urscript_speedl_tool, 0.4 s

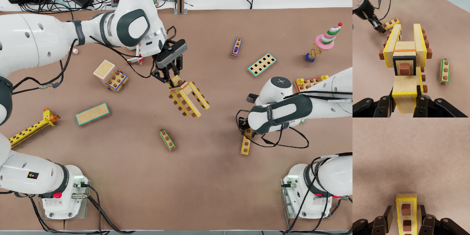R 327 1021 301, -7 97 -24, 96 1 -27, 47. L -17 774 444, 34 87 -37, -75 0 -67, 32. Camera 1038, -1 94 35, 100 1 0

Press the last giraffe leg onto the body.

speedl(in_tool([0.000, 0.000, 0.002, 0.00, 0.00, 0.00]), a=5) # right
rq_move(237) # right
speedl(in_tool([0.000, 0.000, 0.000, 0.00, 0.00, 0.00]), a=5) # left
rq_move(254) # left
